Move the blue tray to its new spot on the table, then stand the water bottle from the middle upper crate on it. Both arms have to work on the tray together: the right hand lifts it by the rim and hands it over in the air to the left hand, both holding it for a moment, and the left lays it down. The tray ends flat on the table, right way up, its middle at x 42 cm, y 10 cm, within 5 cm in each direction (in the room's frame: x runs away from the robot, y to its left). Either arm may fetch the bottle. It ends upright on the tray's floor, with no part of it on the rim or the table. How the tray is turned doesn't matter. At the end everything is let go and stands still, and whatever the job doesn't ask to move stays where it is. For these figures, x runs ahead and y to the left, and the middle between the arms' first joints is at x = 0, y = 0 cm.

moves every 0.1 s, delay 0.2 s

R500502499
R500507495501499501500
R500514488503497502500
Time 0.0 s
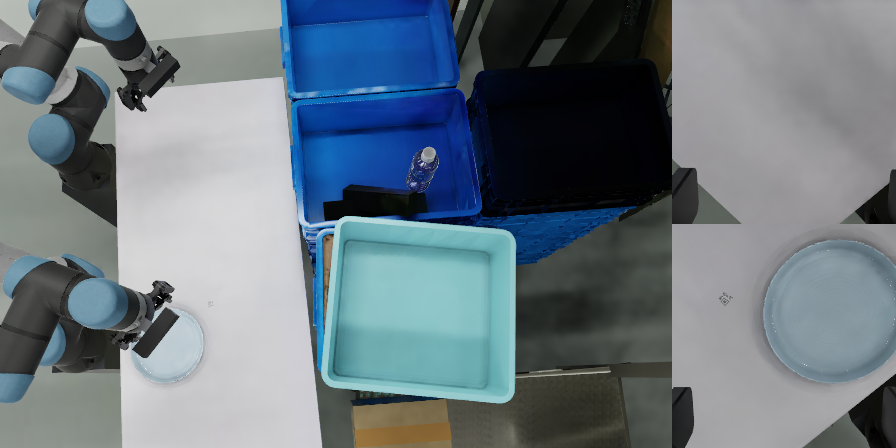C575 R411788280498600502442500419085 L403789406498600500439499421085

R499522482504496502500
R498530477506495502500
R496536474507494502500
R494540470508493502500
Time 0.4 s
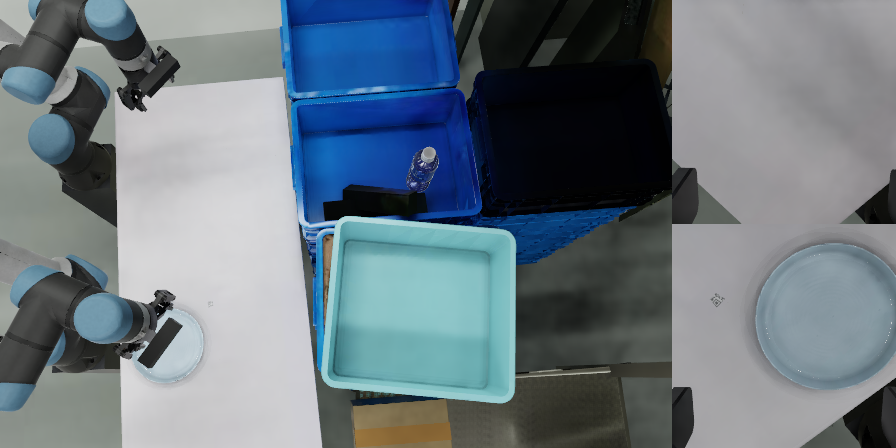C575 R411793276497600505445502417085 L403789406498600500439499421085

R492543469509492501500
R489546468510492500500
R486548469511492499500
R483549470512492497500
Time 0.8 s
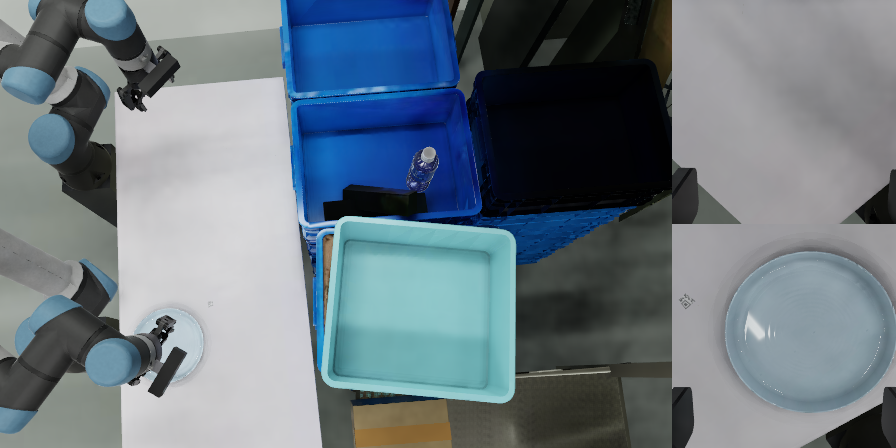C575 R409807265494599514452510413085 L403789406498600500439499421085

R482548473512492495500
R481547476512493494500
R481544480510494493500
R481541483509494492500
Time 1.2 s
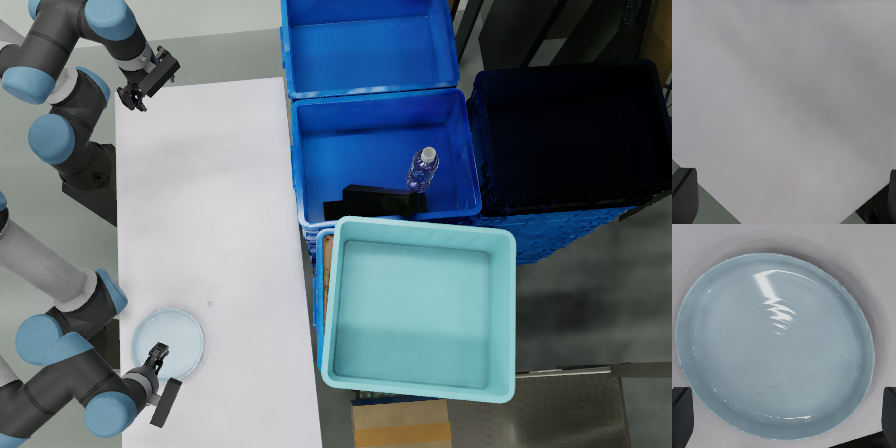C575 R402826253497596529463526411085 L403789406498600500439499421085

R482538487508495491500
R484534490508495491500
R486529493506497492500
R489523495505497493500
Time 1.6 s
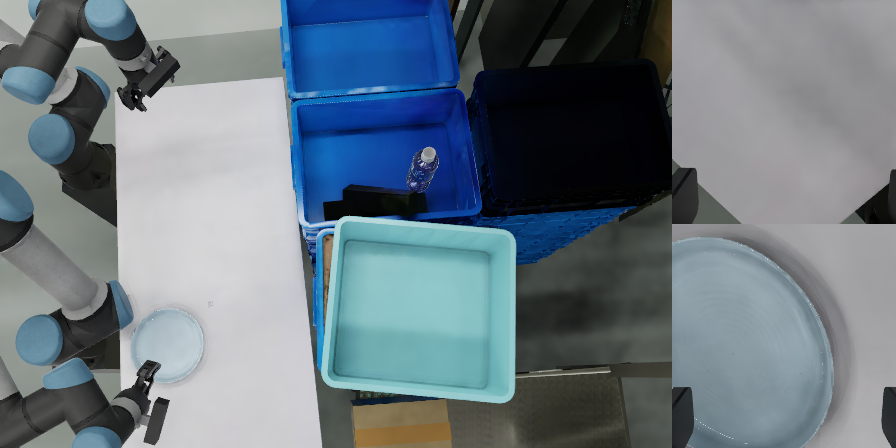C575 R396839247505592539473539412085 L403789406498600500439499421085

R492518497503498494500
R495511499502499496500
R498506501
R499502502
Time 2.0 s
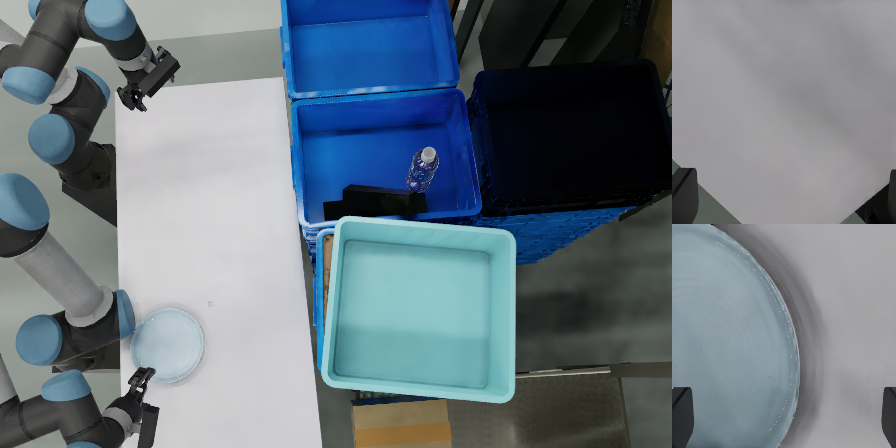C575 R393845245510590543479544413085 L403789406498600500439499421085

R500502502
R499502502
R499502502
R499502502
R499502502
R500502502
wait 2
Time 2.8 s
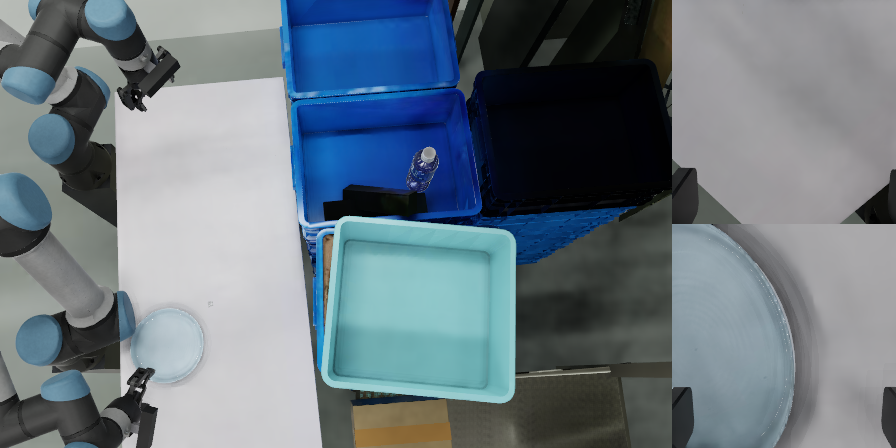C575 R393846245511590543479544413085 L403789406498600500439499421085

hold
R501504503501500500460
R501508504501500500460
R502510505500500500460
R502510505500500500460
